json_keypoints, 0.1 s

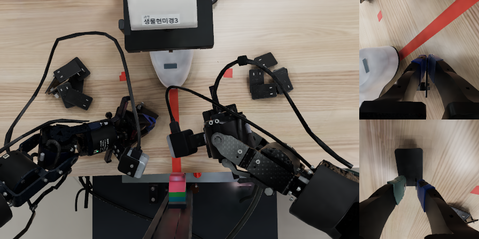R 170 -92 31, 7 -6 -100, 97 24 5, 15. L 188 49 32, 23 -72 -66, -67 37 -64, 2. Camera 154 -29 714, 6 3 -100, -2 -100 -3
{"right": {"points": [162.3, -85.1, 150.8, 153.5, -96.4, 30.4, 187.0, -88.1, 32.2]}, "left": {"points": [160.4, 134.7, 111.1, 181.0, 52.9, 25.0, 195.6, 44.8, 39.0]}}

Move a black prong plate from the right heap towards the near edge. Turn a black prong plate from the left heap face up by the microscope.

{"right": {"points": [162.6, -88.2, 141.4, 157.3, -100.7, 21.4, 184.6, -94.2, 22.8]}, "left": {"points": [159.5, 134.3, 105.2, 180.5, 52.6, 19.2, 193.9, 45.1, 32.0]}}
